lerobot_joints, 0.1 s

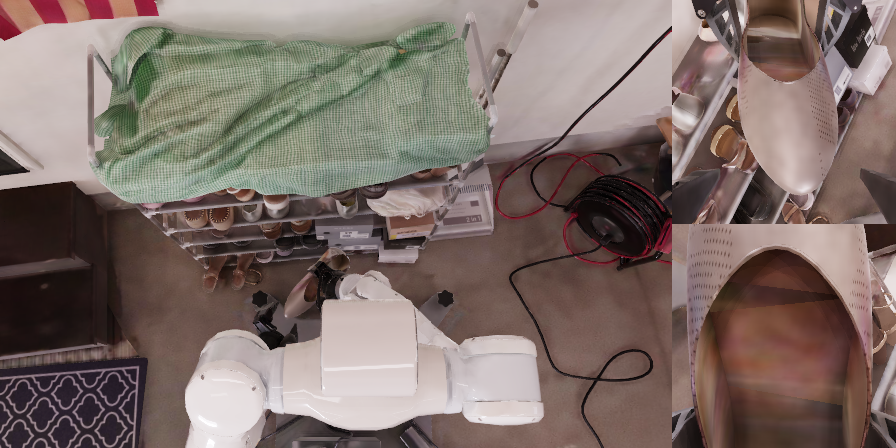R joints -91 -81 43 -78 -80 -5 35, 296 84 -86, 33 49 -81, 59 57 58, 64. L joints 141 -75 -85 -97 46 -11 2, 182 175 -63, 74 -26 -61, -65 -51 -57, 87. Camera -39 48 1362, 32 0 -95, 0 -100 1
{"right_j1.pos": -90.6, "right_j2.pos": -80.9, "right_j3.pos": 43.4, "right_j4.pos": -78.1, "right_j5.pos": -80.2, "right_j6.pos": -5.2, "right_j7.pos": 35.2, "right_grip.pos": 74, "left_j1.pos": 140.7, "left_j2.pos": -75.1, "left_j3.pos": -85.4, "left_j4.pos": -96.6, "left_j5.pos": 45.6, "left_j6.pos": -10.9, "left_j7.pos": 1.6, "left_grip.pos": 99}

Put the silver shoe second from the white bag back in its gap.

{"right_j1.pos": -90.6, "right_j2.pos": -80.9, "right_j3.pos": 43.4, "right_j4.pos": -78.1, "right_j5.pos": -80.2, "right_j6.pos": -5.2, "right_j7.pos": 35.2, "right_grip.pos": 29, "left_j1.pos": 137.1, "left_j2.pos": -76.7, "left_j3.pos": -83.9, "left_j4.pos": -94.0, "left_j5.pos": 46.7, "left_j6.pos": -9.7, "left_j7.pos": 1.7, "left_grip.pos": 100}
